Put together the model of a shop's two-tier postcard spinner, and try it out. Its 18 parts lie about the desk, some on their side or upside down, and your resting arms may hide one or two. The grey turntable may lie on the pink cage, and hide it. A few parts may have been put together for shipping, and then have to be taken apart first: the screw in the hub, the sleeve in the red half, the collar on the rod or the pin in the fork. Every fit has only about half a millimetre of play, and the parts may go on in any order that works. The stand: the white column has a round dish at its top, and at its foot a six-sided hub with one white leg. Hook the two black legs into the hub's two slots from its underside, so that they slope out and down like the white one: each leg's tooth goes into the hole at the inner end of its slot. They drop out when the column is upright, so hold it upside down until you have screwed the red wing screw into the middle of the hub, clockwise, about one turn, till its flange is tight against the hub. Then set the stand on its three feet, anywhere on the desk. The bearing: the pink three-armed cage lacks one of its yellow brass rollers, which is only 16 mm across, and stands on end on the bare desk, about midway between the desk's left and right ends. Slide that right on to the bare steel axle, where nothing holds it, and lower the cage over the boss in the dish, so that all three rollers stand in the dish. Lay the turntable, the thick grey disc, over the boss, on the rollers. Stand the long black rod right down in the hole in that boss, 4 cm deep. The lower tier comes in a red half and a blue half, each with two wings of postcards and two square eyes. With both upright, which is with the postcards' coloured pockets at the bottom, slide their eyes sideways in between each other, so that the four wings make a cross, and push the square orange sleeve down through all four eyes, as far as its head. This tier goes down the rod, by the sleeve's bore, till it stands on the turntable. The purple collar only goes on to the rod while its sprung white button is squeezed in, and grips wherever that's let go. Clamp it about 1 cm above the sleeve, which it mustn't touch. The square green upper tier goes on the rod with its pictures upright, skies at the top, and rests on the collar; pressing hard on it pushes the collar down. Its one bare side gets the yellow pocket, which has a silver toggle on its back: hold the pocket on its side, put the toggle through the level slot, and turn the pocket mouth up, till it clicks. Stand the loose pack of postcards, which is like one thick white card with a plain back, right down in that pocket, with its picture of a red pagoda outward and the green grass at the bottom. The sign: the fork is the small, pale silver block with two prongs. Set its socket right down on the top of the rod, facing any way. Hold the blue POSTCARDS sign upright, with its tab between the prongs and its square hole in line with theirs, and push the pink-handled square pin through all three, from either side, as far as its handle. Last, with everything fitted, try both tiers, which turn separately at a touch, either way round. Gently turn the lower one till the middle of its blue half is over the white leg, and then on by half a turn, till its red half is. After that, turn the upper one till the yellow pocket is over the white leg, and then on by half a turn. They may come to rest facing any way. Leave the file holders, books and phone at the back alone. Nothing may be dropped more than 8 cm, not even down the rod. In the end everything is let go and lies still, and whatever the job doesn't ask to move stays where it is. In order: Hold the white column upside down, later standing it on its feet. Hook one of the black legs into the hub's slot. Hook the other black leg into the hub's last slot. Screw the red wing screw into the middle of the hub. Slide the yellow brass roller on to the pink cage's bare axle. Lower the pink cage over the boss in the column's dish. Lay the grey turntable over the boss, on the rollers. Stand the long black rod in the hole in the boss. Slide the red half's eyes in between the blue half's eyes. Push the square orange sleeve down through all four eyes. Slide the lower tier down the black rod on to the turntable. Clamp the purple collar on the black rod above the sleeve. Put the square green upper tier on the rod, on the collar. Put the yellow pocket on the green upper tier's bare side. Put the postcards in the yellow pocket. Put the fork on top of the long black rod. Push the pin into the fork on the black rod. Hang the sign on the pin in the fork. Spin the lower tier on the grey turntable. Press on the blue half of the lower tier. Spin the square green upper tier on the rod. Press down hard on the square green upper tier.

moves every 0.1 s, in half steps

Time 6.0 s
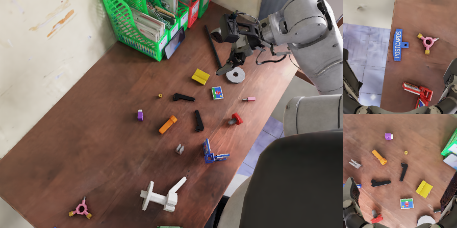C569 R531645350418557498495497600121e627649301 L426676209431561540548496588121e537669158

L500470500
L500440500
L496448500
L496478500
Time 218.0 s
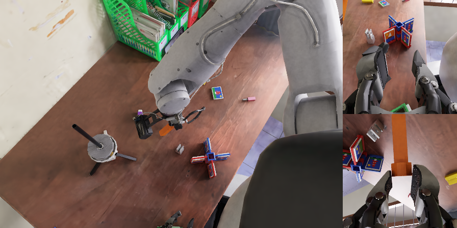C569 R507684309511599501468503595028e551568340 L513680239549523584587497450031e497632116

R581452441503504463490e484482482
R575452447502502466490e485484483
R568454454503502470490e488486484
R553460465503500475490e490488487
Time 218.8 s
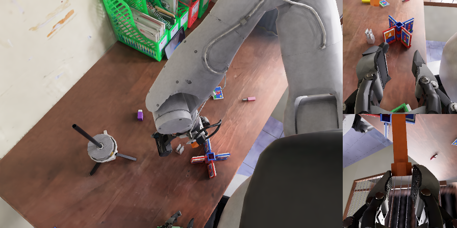C569 R528671297541591502473510596028e547564336 L513680239549523584587497450031e497632116

hold
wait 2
R503508498503504493490e481504493
R514530489510512478490e435518474
R525558473516518462490e384542449
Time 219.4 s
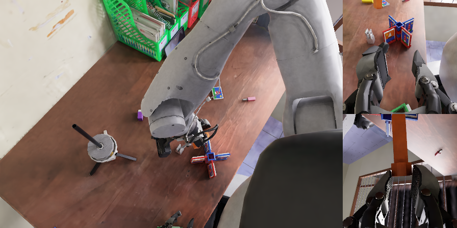C569 R529675295550586503480508598028e540567333 L513680239549523584587497450031e497632116

R536574455521516454490e363568429
R539574445522510459490e375582427
R533554454513504471490e416566444
R516526476505500485490e462534472
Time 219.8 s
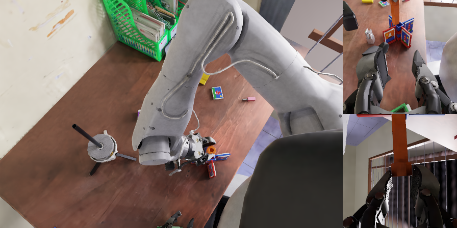C569 R536686286570571508489501599028e521578321 L513680239549523584587497450031e497632116

R504508495
hold
hold
hold
R503504501
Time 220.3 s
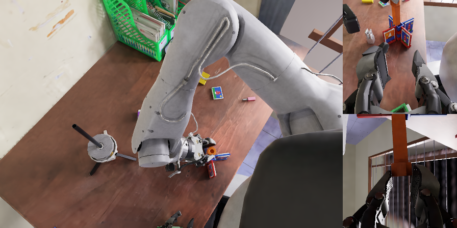C569 R536687286570571508489500599028e519579321 L513680239549523584587497450031e497632116

R507504503501500502490
R509502504
R507500503
R505502504503500501490e498490489
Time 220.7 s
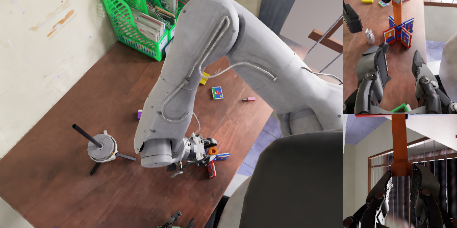C569 R537687286570571508489499599028e520579321 L513680239549523584587497450031e497632116

R505502504e498488489
R508500505504500502490
R505500504
R507500503
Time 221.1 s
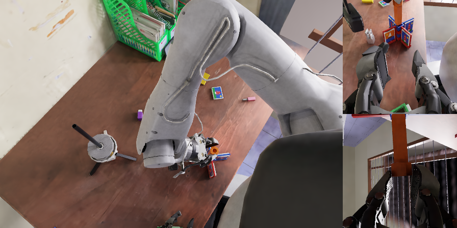C569 R538687287569572510488498599028e519578320 L513680239549523584587497450031e497632116

R507502503
R508502505503500501490
R505500504
R503502501
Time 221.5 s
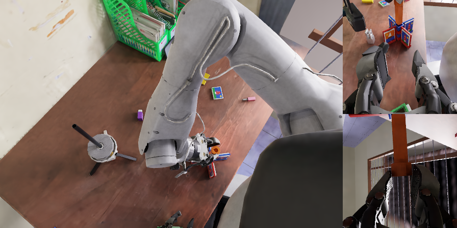C569 R539688287569572510488497599028e520578320 L513680239549523584587497450031e497632116

R501506502
R501508502
R501510502
R500510500
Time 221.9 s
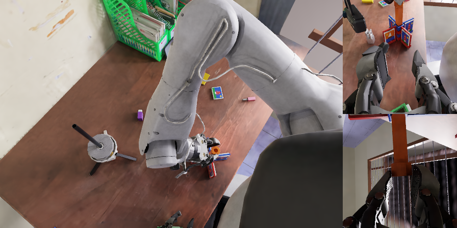C569 R539689287569572510489497599028e519579320 L513680239549523584587497450031e497632116

R501510502
R501508502
R499508503
R498508501
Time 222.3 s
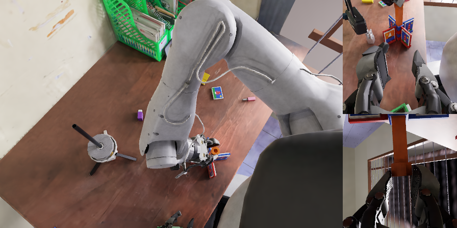C569 R539690287569572510489497599028e519580320 L513680239549523584587497450031e497632116

R498510501
R501510502
R501508502
R499504498
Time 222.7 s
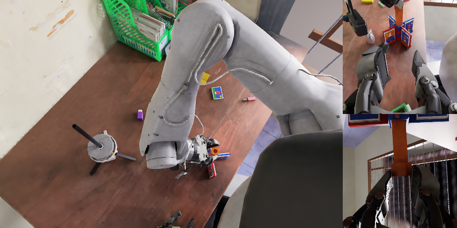C569 R539692287569572510489496599028e518581320 L513680239549523584587497450031e497632116

R495504496500496500490
R496504498
R499504498
R500506500
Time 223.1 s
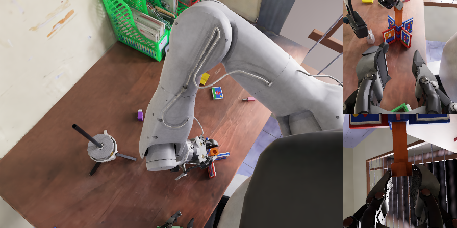C569 R539692287569572512487496599028e517582319 L513680239549523584587497450031e497632116

R500508500
R500510500
R500510500
R500510500
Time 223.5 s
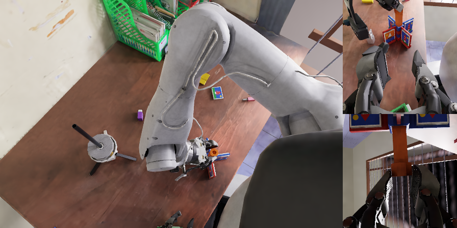C569 R539694287569572512487496599028e517583318 L513680239549523584587497450031e497632116

R501510502
R499512503
R499512503
R500510500
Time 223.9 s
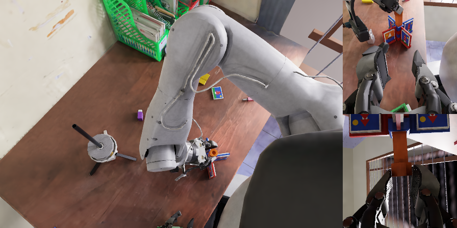C569 R539696287569572512487497599028e516584318 L513680239549523584587497450031e497632116

R500510500
R501510502
R501510502
R501510502
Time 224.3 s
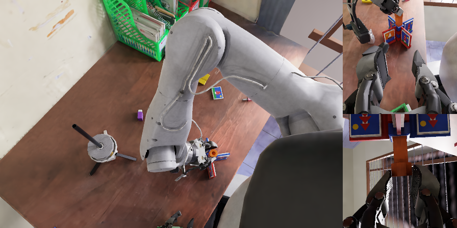C569 R539697287569572512487497599028e516586318 L513680239549523584587497450031e497632116

R499510503
R499510503
R500510500
R500510500
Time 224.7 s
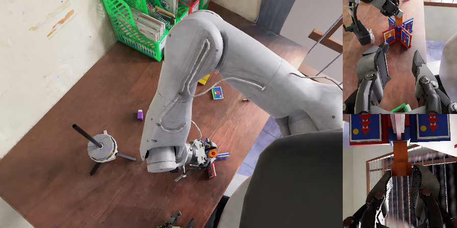C569 R539699287569572512487497599028e515587318 L513680239549523584587497450031e497632116

R501510502
R500500500
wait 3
R498504501
R498506501
R500510500
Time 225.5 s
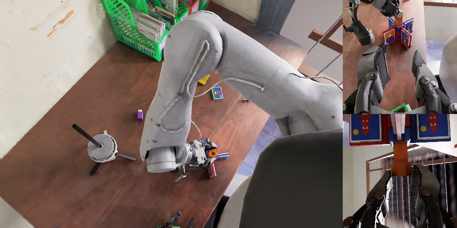C569 R539699287569571512487496599028e515587318 L513680239549523584587497450031e497632116

R500510500
R500500500
R500500500
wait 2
R500504500
R500508500
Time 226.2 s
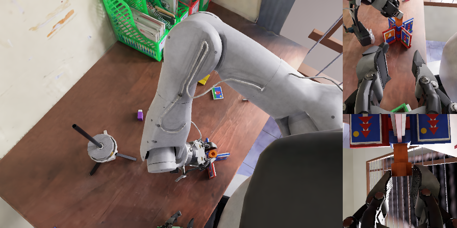C569 R539700286569572512487496599028e515588317 L513680239549523584587497450031e497632116

R500510500
R500512500
R500512500
R500512500
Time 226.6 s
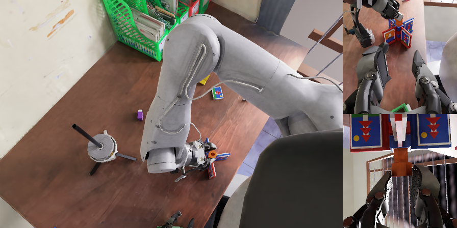C569 R539701286569572512487496599028e514589317 L513680239549523584587497450031e497632116

R501512502
R501510502
R501510502
R498510501
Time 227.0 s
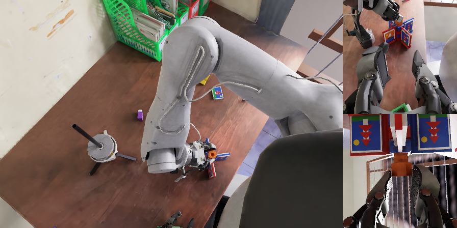C569 R539703286569572512487496599028e514590317 L513680239549523584587497450031e497632116

R498512501
R501512502
R501512502
R499512503
